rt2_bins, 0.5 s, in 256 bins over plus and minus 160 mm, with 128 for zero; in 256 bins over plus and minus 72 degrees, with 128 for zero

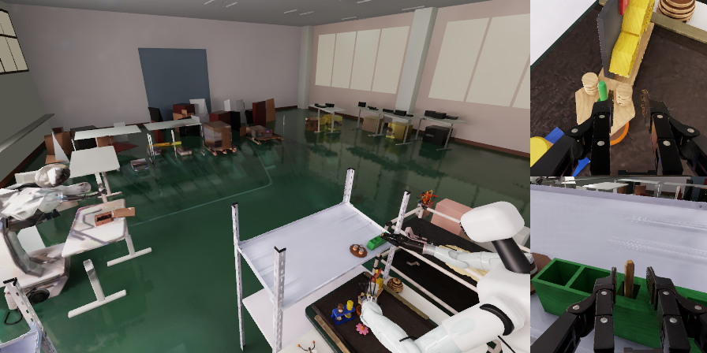R 690 -222 364, 92 38 -9, 39 -92 6, 28. L 489 91 173, 45 -67 -59, -83 -56 0, 26. Camera -117 1122 1421, 79 -45 -42, -49 -87 0

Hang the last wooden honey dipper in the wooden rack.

0 128 128 129 128 128 128 255 144 111 184 92 176 155 187
